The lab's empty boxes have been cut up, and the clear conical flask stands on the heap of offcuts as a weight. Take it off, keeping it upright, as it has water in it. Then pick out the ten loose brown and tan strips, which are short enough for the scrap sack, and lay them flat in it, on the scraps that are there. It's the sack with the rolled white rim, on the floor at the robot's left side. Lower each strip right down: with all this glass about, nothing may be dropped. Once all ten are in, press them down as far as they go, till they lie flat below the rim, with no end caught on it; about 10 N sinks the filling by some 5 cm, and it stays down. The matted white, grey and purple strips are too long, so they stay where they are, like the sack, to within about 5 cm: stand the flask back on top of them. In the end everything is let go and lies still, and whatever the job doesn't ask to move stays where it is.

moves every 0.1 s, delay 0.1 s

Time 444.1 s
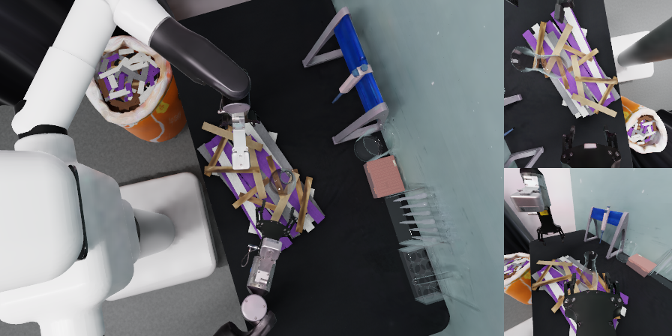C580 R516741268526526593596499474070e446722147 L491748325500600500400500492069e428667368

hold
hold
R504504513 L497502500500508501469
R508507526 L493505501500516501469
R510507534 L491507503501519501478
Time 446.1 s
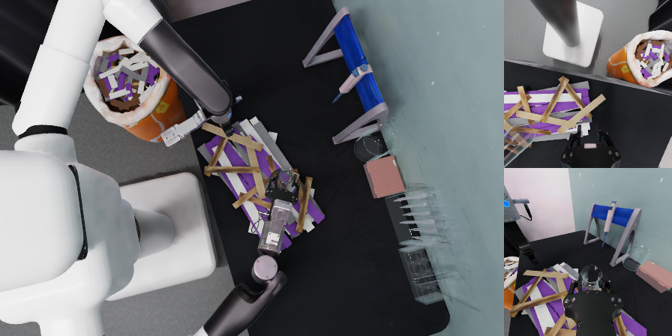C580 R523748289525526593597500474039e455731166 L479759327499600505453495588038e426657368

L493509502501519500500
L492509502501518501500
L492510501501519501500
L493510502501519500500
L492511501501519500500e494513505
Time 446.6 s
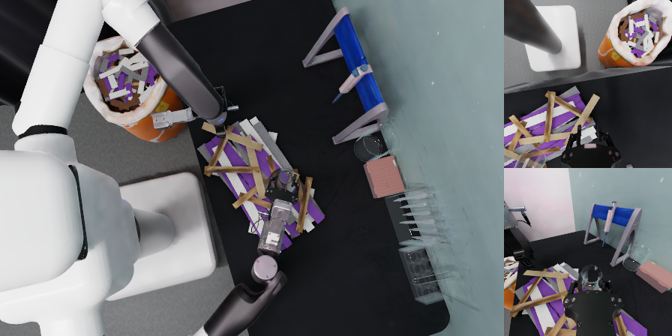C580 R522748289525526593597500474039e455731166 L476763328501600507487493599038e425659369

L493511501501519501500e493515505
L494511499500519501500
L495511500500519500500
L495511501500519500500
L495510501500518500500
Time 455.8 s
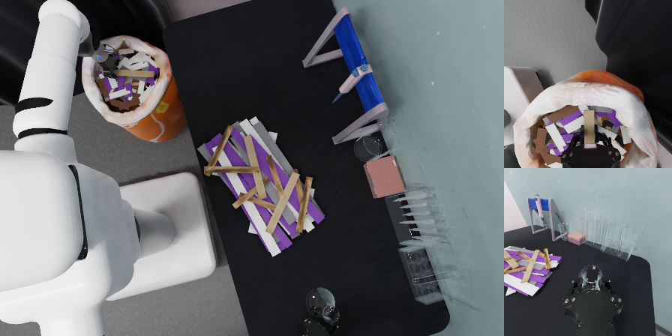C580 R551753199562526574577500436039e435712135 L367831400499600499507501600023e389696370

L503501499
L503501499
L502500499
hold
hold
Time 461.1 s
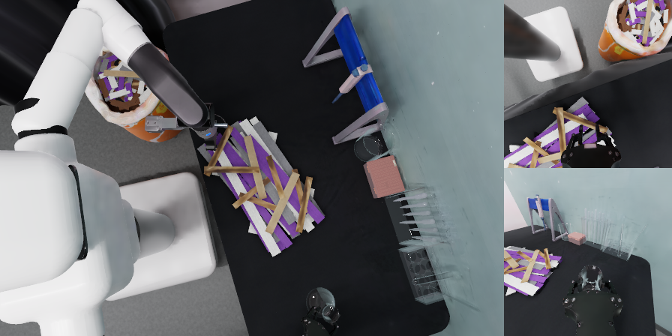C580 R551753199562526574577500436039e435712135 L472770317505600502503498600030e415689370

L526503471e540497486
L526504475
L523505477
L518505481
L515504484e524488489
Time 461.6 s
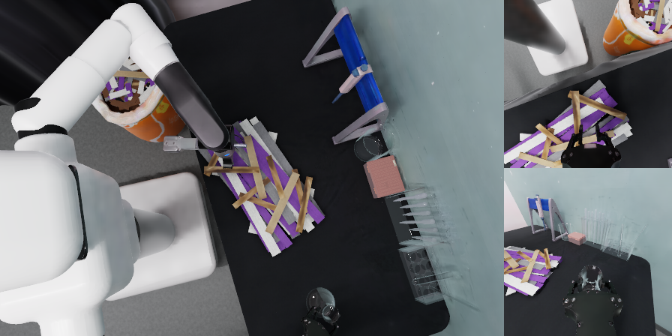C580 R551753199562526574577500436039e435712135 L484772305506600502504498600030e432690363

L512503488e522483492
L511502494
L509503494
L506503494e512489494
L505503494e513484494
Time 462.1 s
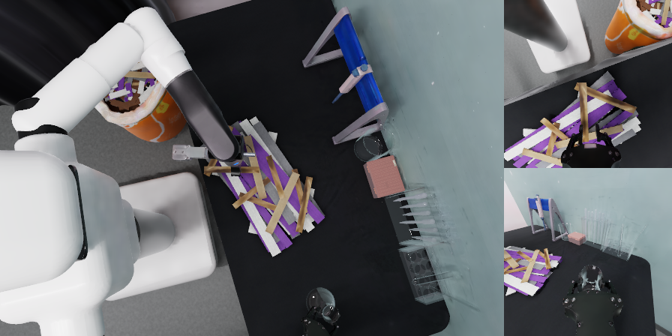C580 R551753199562526574577500436039e435712135 L489774300506600501504498600030e440687359

L507502497
L507502496
L505502495
L502501497e507491496
L501501498e505490498
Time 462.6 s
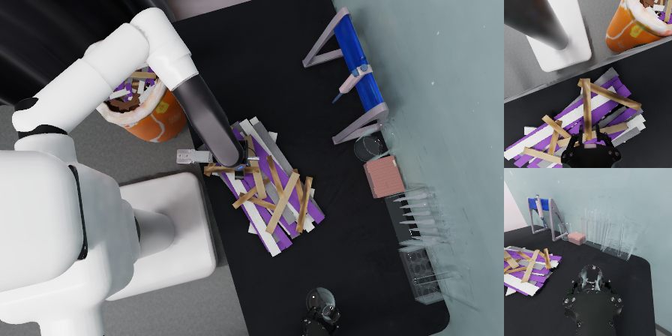C580 R551753199562526574577500436039e435712135 L492775298506600501504498600030e444684356

hold
hold
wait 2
L500504499500499499500
L500508499
L498512499
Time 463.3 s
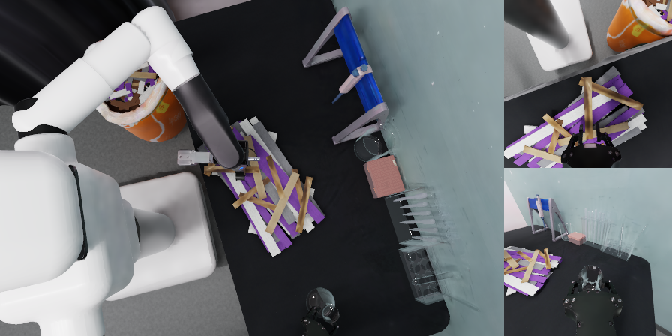C580 R551753199562526574577500436039e435712135 L492776297507600502503498600030e445682356

L498512499e505497496
L499511500e506495495
L501509502
L501508501
L500507500500500500495
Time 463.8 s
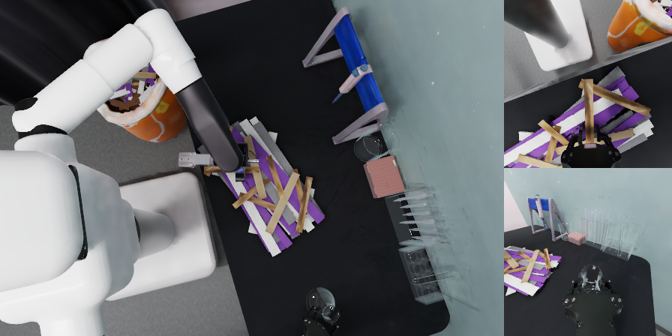C580 R551753199562526574577500436039e435712135 L492781297507600502503498600030e447682354

L499506500500500500495
L500504500500500500495
L499502500500500500495
L499501500500500500495
L499501500500500500495
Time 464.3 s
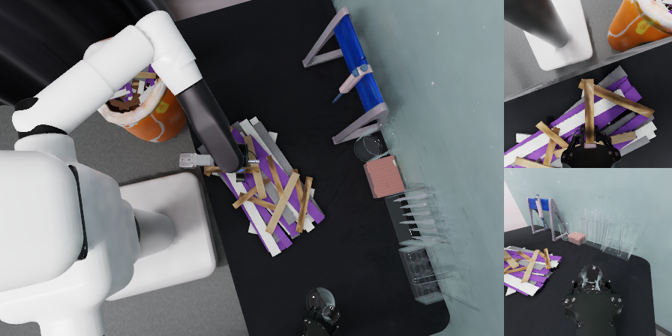C580 R551753199562526574577500436039e435712135 L493782297507600502502498600023e447683354

L499501500500500501495
L500500500500500500495
L500500500500500500495
L500500500500500500495
L500500500500500500495
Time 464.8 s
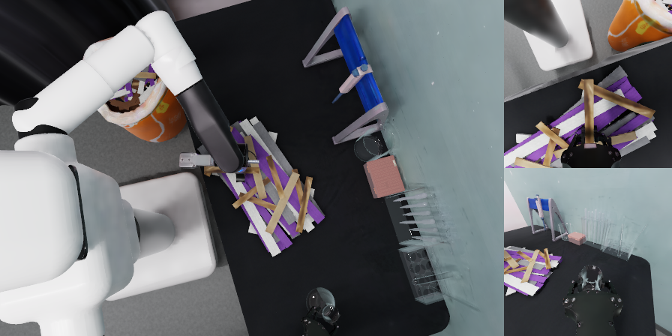C580 R551753199562526574577500436039e435712135 L492783297507600502503498600019e447683354

L500500500500500500508
L500502500
L500503500
L500503500
L500500500
hold
L500499500
L500498500
L499499500
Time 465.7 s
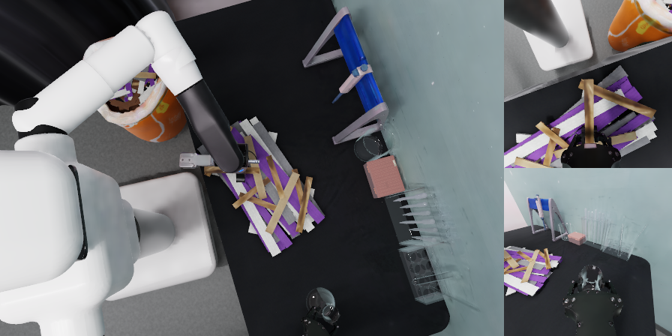C580 R551753199562526574577500436039e435712135 L492783297507600501502498600019e447683354

hold
hold
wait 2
L490482511
L479464520
L476469525
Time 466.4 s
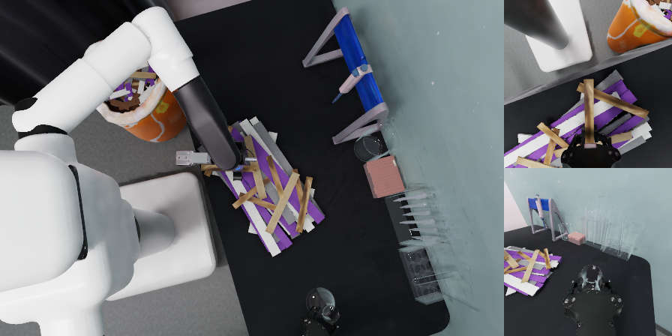C580 R551753199562526574577500436039e435712135 L489778299506600502503498600019e444681357

L476483524
L474492526499500501500
L472495525e468487519
L473497526e467488517
L473498526
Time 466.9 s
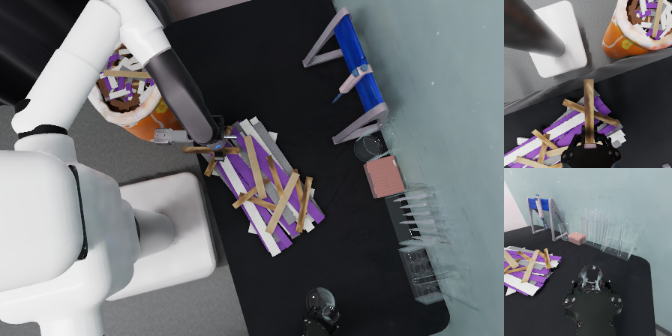C580 R551753199562526574577500436039e435712135 L476771312506600501503499600019e428674368

L473499526
L472501525499500501500
L471502525
L472503525
L472503524
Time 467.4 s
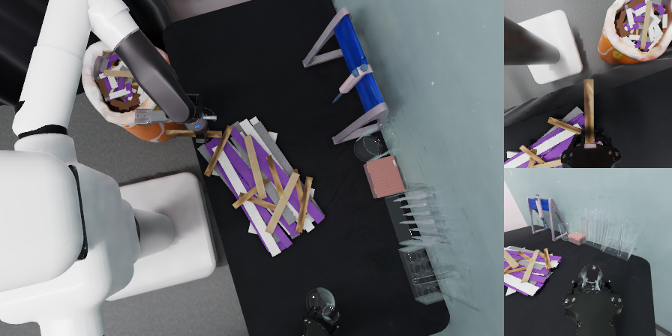C580 R551753199562526574577500436039e435712135 L463771324506600500503500600019e409672374

L471504524499499501500
L470505525
L470506525
L470507524499499502500
L470508524
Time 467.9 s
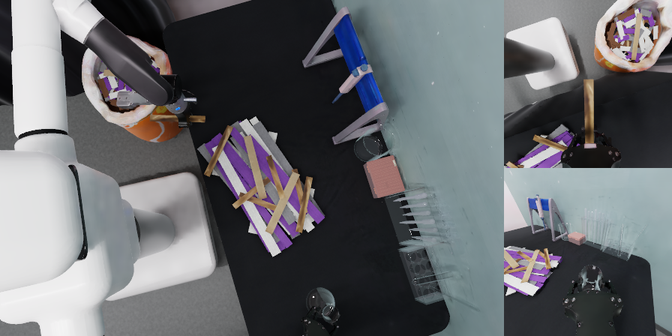C580 R551753199562526574577500436039e435712135 L449774337505600499504500600019e388671374

L471508525
L471508525
L470509525499499502500
L470510525
L470510525
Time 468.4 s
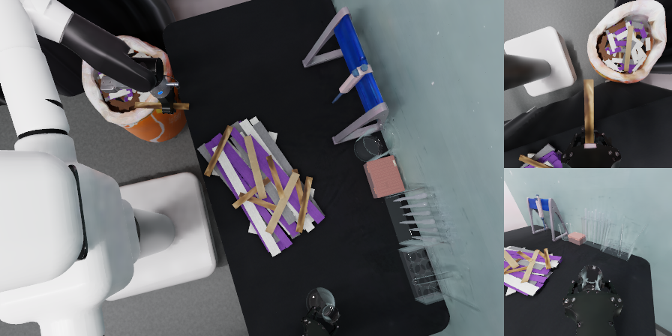C580 R551753199562526574577500436039e435712135 L436777349504600498504502600019e371669370

L470511525e483487492
L471512525e489485494
L470512526500499502500
L470513524
L472514525500500502500
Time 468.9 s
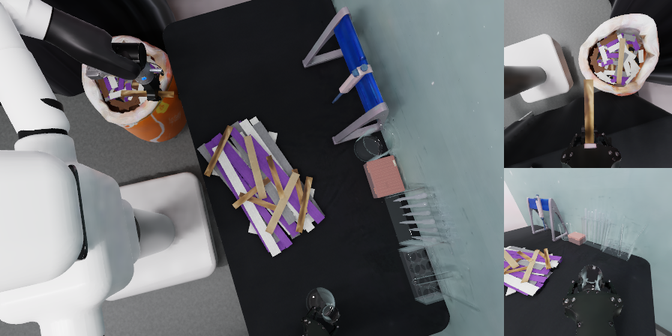C580 R551753199562526574577500436039e435712135 L423783360503600497504503600019e363664366

L471515524
L471516524
L471517523499499502500
L471518523
L474519523
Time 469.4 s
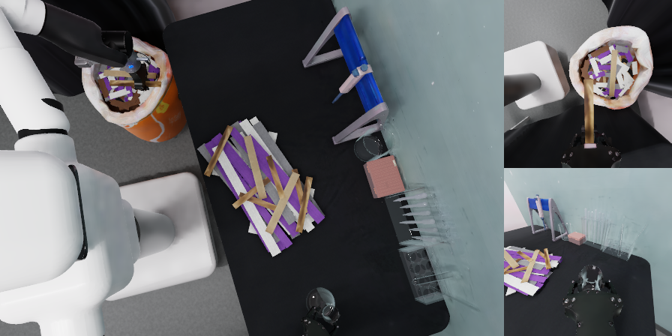C580 R551753199562526574577500436039e435712135 L410790372502600496503504600019e363662365

L474521522e515500508
L475522521e518502509
L474524519
L476526517
L477527517
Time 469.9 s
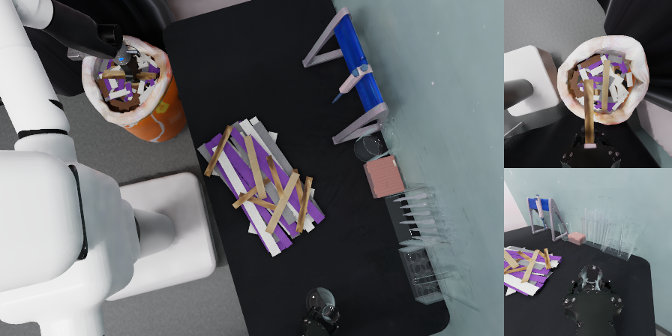C580 R551753199562526574577500436039e435712135 L399801382502600496503503600019e370664369

L481530515
L483533513
L484534511
L487533508
L490529504
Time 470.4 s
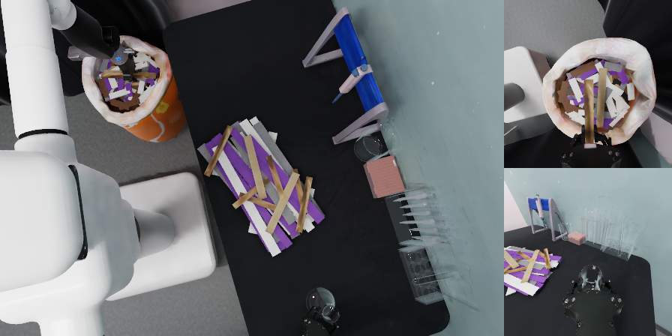C580 R551753199562526574577500436039e435712135 L392816389502600496502504600019e383673373

L494524501
L494520501e506521498
L496516500e501517497
L495512500
L496510499
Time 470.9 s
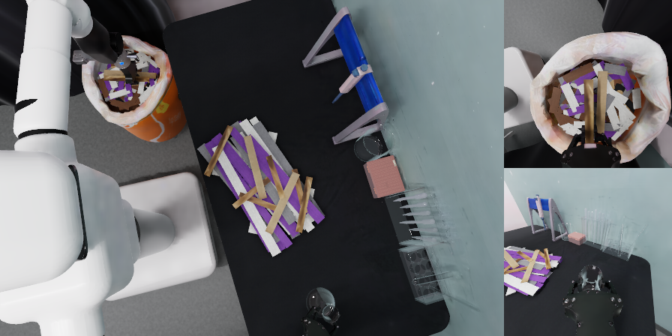C580 R551753199562526574577500436039e435712135 L390826390501600497503503600019e390684373

L500509499
L500509499
L500508499
L500508499
L500506499
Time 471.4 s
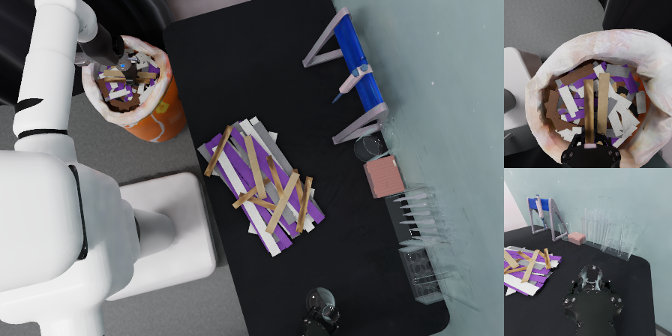C580 R551753199562526574577500436039e435712135 L389830391501600497503503600019e393688373

L500504499
hold
hold
hold
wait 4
L500500500499500501514
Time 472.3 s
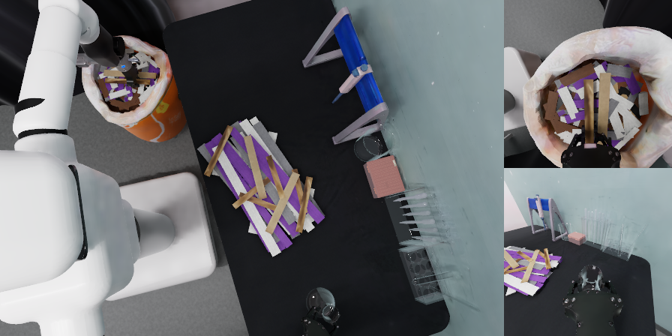C580 R551753199562526574577500436039e435712135 L389832390501600496503504600019e393689372

L500500500499500501507
hold
hold
hold
hold
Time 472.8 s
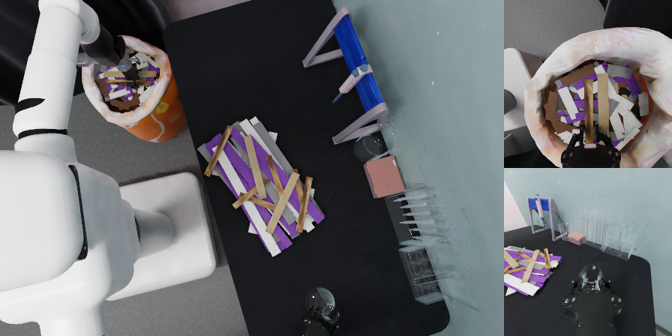C580 R551753199562526574577500436039e435712135 L389832390500600496503504600027e392688372

hold
L503476499
L506451498
L514439499501495498500
L523441495501490497500
L532445488500487497500
L535448485500484497500
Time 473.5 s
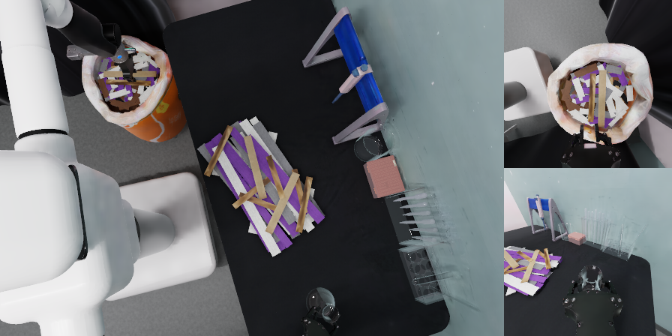C580 R551753199562526574577500436039e435712135 L393809388499600495495505600027e378669372

L540453479501483496500
L541456477501484497500
L541462473500485497500e486486492
L542467473500486497500e493491495
L532476473500489499500
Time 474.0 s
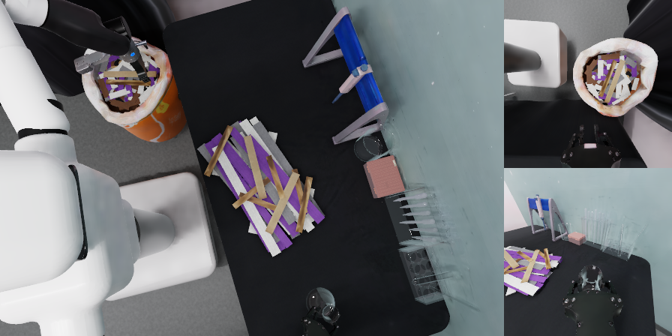C580 R551753199562526574577500436039e435712135 L413787377504600497466504594027e365658366

L528481477500491499500
L527483479500491499500
L528485478501491499500
L529487476501491498500
L530487476500491498500
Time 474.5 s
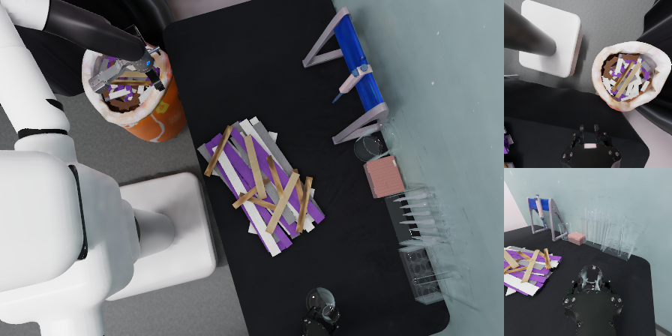C580 R551753199562526574577500436039e435712135 L426778366505600499448504585027e365659367

L529488476500491499500
L530489476500492499500
L529490475500492498500
L529492475501491498500
L528493474501491499500
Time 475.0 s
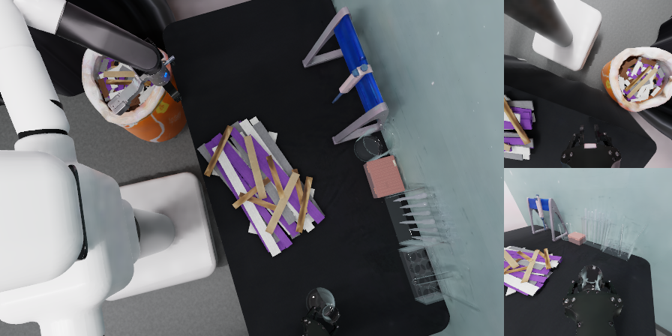C580 R551753199562526574577500436039e435712135 L440773354507600501434504575027e372664370

L529493473500491499500
L529495474500491499500
L529496473500491499500
L529497473500492499500
L529498473500492499500
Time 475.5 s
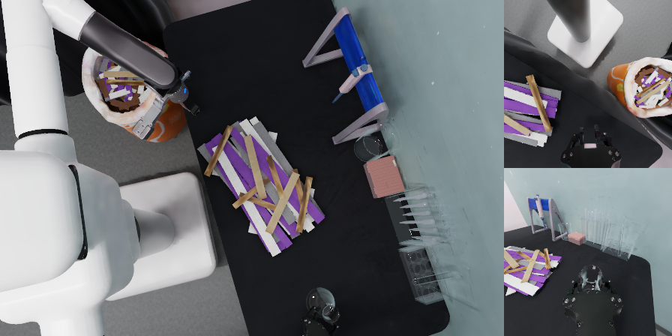C580 R551753199562526574577500436039e435712135 L454770342507600503421504561027e386672374

L529500473501491499500
L528501473501491499500
L527503474500493500500
L524505478500495500500
L521505482500496499500
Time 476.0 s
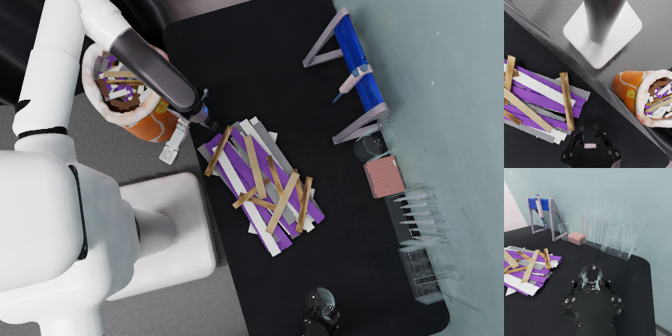C580 R551753199562526574577500436039e435712135 L467771329507600505413504549027e404680374

L516504485500496500500
L511503489
L509504491
L507505494
L506505495e513494498
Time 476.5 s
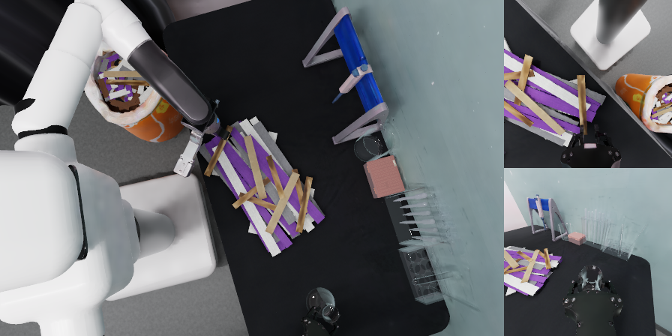C580 R551753199562526574577500436039e435712135 L474773323507600505411504545027e415684372

L505504496e513491498
L506503497
L506503497
L504504496
L503503497
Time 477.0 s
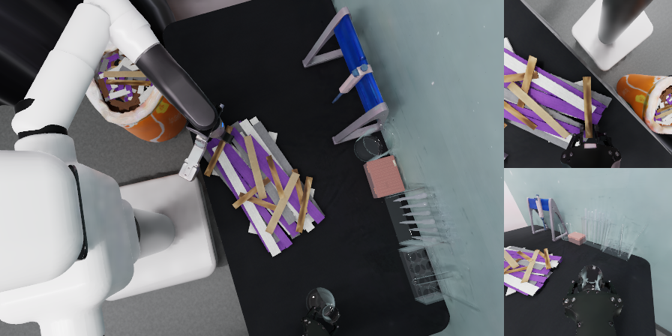C580 R551753199562526574577500436039e435712135 L477774321507600505411504545027e420682370

L501502499e506492499
Le504491500
L500500502
hold
hold
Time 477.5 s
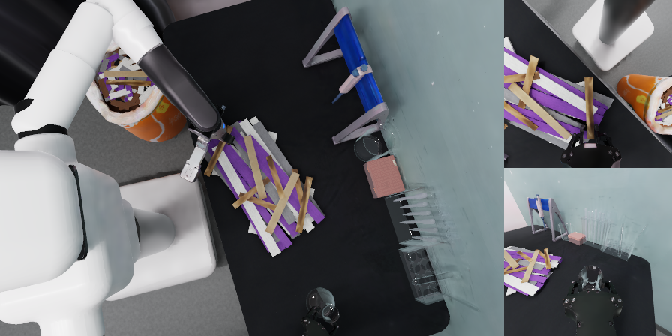C580 R551753199562526574577500436039e435712135 L478775320507600505411504545027e422681370

hold
L499505501
L499509501
L499511501500499500500
L499510500
L498507500e506494499
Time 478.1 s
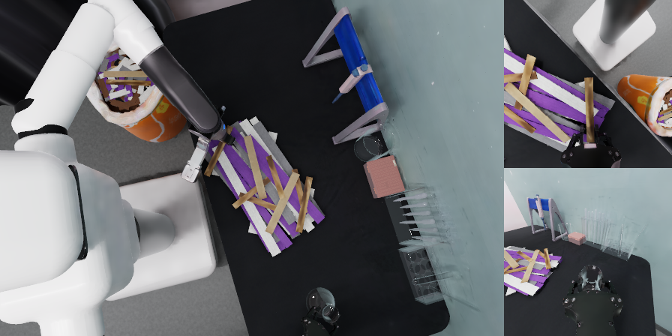C580 R551753199562526574577500436039e435712135 L478778320507600505410504544027e422682370

L499506501e507492498
L501506502
L501504501
L500503500
L500503501
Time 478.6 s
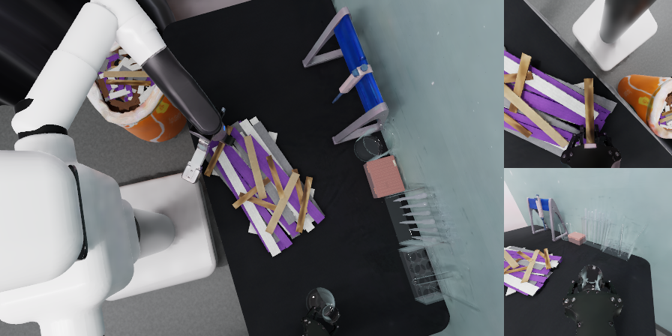C580 R551753199562526574577500436039e435712135 L478781321507600505410504544027e424680369

L499503501500500500495
L499502500500500500495e505494499
L499502500500500500495e505494499
L501500501501500500495
L500499501501500500495
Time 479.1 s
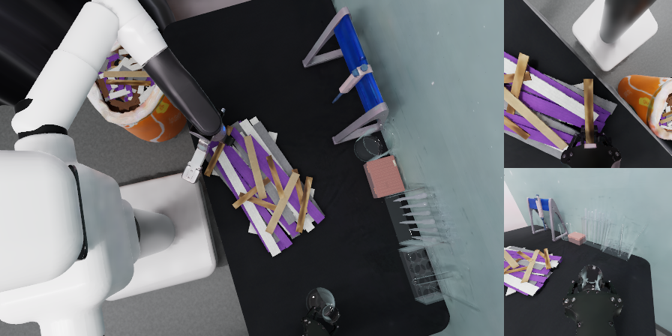C580 R551753199562526574577500436039e435712135 L477782321507600505410504544021e425679369

L500500500500500500495
L500500500500500500495
L500500500500500500495
L500500500500500500495
L500500500500500500508
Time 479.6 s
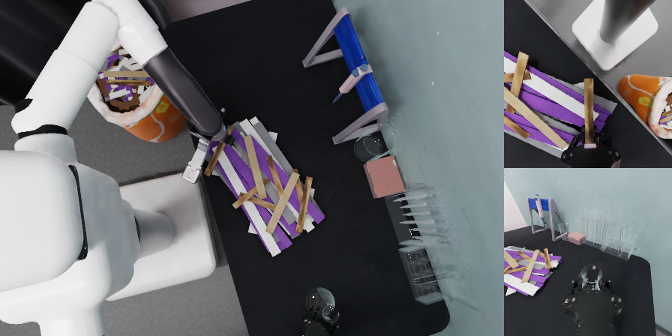C580 R551753199562526574577500436039e435712135 L477782321507600506410504544019e425679369

hold
L489482508500503500500
L479463517500506500500
L474469524500508500500
L474484524499509500500
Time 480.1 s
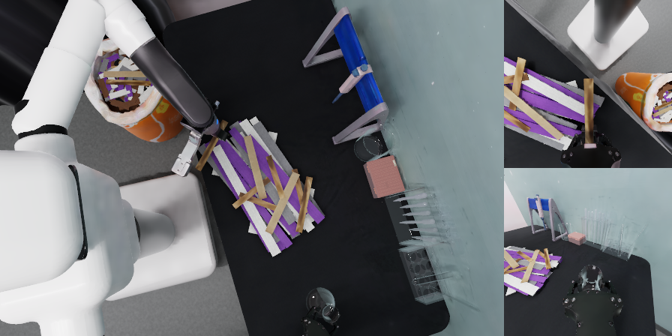C580 R551753199562526574577500436039e435712135 L472774325507600505413504550019e417675372

L471493524499509501500
L471496525500509501500
L471499525500510501500
L470500524500510501500
L470502524500509500500
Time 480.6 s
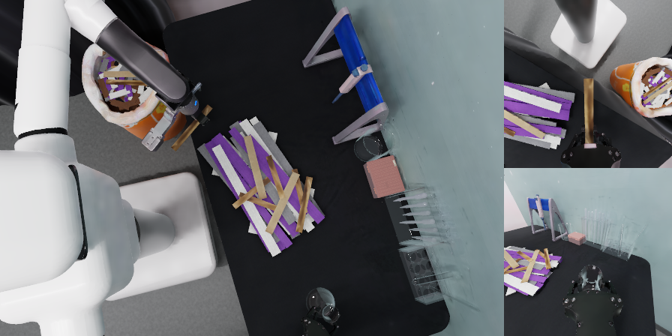C580 R551753199562526574577500436039e435712135 L458771336506600503425503566019e395671375

L470504523499509501500
L469505524499509501500
L470506524500509501500
L468508524500509502500
L469508524500509502500
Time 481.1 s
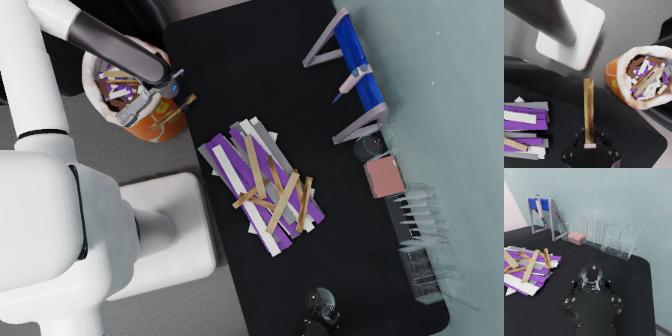C580 R551753199562526574577500436039e435712135 L444772348506600501439503579019e375670371

L469509525500509502500
L469510524500509501500
L468511523500509502500
L467512523500509502500
L469513523501509502500
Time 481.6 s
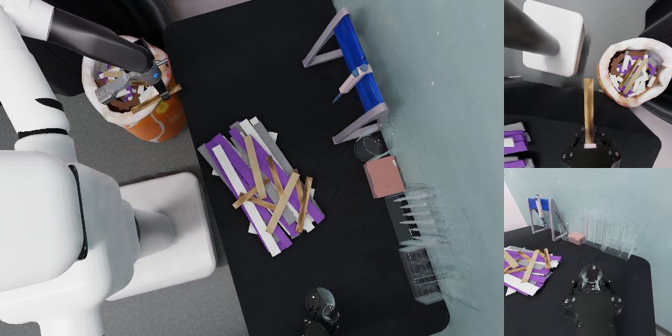C580 R551753199562526574577500436039e435712135 L430777359505600500455503589019e362668366

L468513523501508502500
L469514522500509502500
L468516523500509502500e500487499
L468516522500509502500e504486501
L468518522501510503500
